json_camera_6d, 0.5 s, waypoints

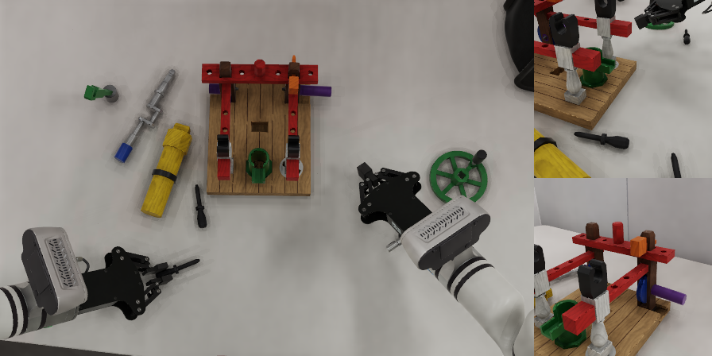R 132 -8 1007, -50 -60 63, 83 -53 15, 0. L -142 128 995, 71 -11 69, 38 89 -26, 11. Camera 1018, 0 -28 -96
{"right": {"position": [0.132, -0.008, 1.007], "rotation": [-0.244, -0.598, -0.763, 0.831, -0.534, 0.153], "gripper": 0.000}, "left": {"position": [-0.142, 0.128, 0.995], "rotation": [0.587, -0.446, -0.675, 0.382, 0.888, -0.255], "gripper": 0.011}}

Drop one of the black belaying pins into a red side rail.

{"right": {"position": [0.132, -0.008, 1.007], "rotation": [-0.243, -0.599, -0.763, 0.832, -0.533, 0.154], "gripper": 0.000}, "left": {"position": [-0.123, 0.084, 0.928], "rotation": [0.714, 0.071, -0.696, 0.001, 0.995, 0.103], "gripper": 0.000}}
